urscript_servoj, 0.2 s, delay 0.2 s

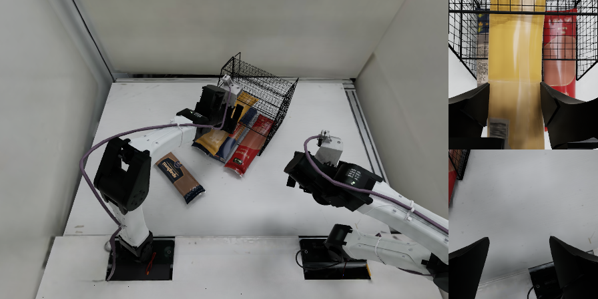R joints 52 56 54 -68 41 60, 180 -215 175, 67 -20 -72, -27 -96 2, 87. L joints -33 106 79 -11 0 1, 430 29 137, 66 -44 -61, -56 -83 0, 65. Camera -109 45 854, 50 0 -87, -1 -100 0
servoj([0.9155, 0.9792, 0.9496, -1.1908, 0.7099, 1.0493]) # right
rq_move(2) # right
servoj([-0.5687, 1.8451, 1.3810, -0.1887, 0.0052, 0.0220]) # left
rq_move(67) # left

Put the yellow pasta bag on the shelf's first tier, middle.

rq_move(0) # right
servoj([-0.5734, 2.0520, 1.6303, -0.2646, -0.0067, 0.0132]) # left
rq_move(187) # left
